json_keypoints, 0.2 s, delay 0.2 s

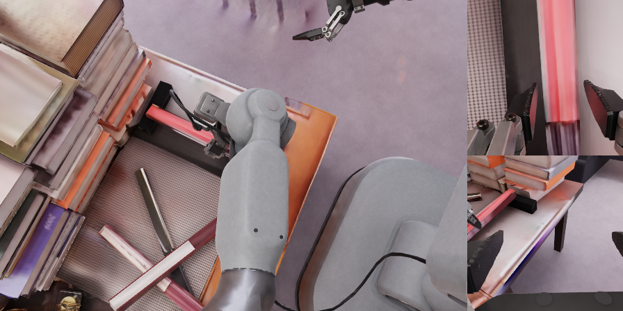R 416 -278 190, 76 52 -40, 57 -82 1, 100. L 449 -9 42, 28 1 -96, 4 -100 0, 42. Camera 289 194 965, 11 -20 -97, -88 -48 0
{"right": {"points": [325.2, -340.3, 237.4, 381.9, -228.5, 189.4, 450.2, -327.6, 190.1]}, "left": {"points": [415.0, -10.1, 157.2, 450.3, -40.3, 42.2, 448.0, 21.9, 42.1]}}

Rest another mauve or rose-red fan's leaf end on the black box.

{"right": {"points": [325.1, -340.2, 237.2, 381.7, -228.4, 189.3, 450.1, -327.5, 189.9]}, "left": {"points": [414.6, 1.3, 209.0, 449.6, -23.4, 92.7, 441.1, 37.7, 93.6]}}
